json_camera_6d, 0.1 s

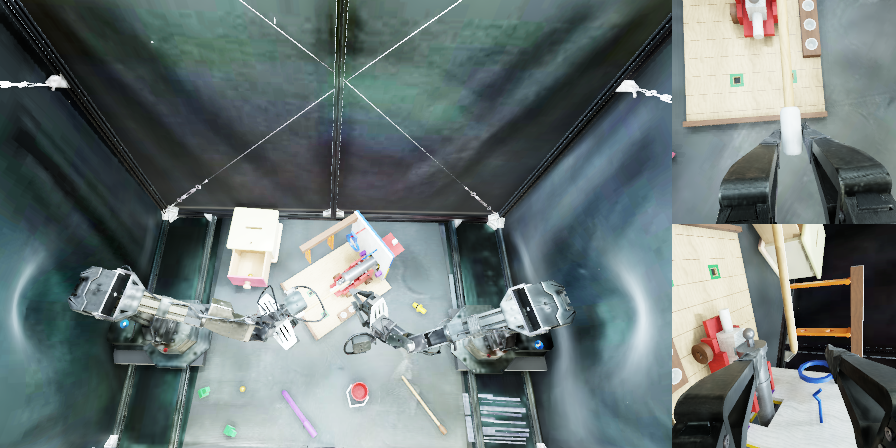R 50 212 1087, -68 -40 61, -12 -77 -63, 50. L -114 264 1083, 46 8 89, 56 74 -36, 14. Camera 1248, 2 -44 -90
{"right": {"position": [0.050, 0.212, 1.087], "rotation": [-0.724, 0.501, -0.473, -0.117, -0.766, -0.632], "gripper": 0.050}, "left": {"position": [-0.114, 0.264, 1.083], "rotation": [0.688, -0.663, -0.296, 0.563, 0.745, -0.358], "gripper": 0.014}}

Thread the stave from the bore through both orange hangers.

{"right": {"position": [0.047, 0.202, 1.099], "rotation": [-0.738, 0.463, -0.490, -0.049, -0.761, -0.646], "gripper": 0.051}, "left": {"position": [-0.147, 0.253, 1.096], "rotation": [0.685, -0.667, -0.293, 0.569, 0.741, -0.355], "gripper": 0.000}}
